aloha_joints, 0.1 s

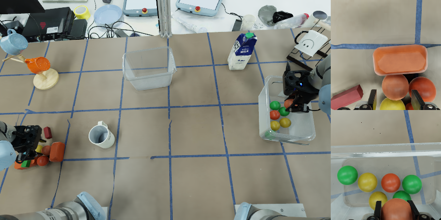R joints 62 -85 116 -122 -90 -106, 480 -479 129, 0 -1 -100, 98 -21 0, 39. L joints -44 -89 -135 -46 90 135, 355 547 59, -1 0 -100, -100 -1 1, 52. Camera 176 -21 795, 41 4 -91, -2 -100 -5
[-0.777, -1.560, -2.351, -0.801, 1.571, 2.362, 0.59, 1.081, -1.488, 2.024, -2.129, -1.577, -1.854, 0.45]

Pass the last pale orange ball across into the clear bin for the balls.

[-0.779, -1.588, -2.363, -0.761, 1.571, 2.360, 0.59, 1.083, -1.471, 2.044, -2.163, -1.577, -1.852, 0.00]
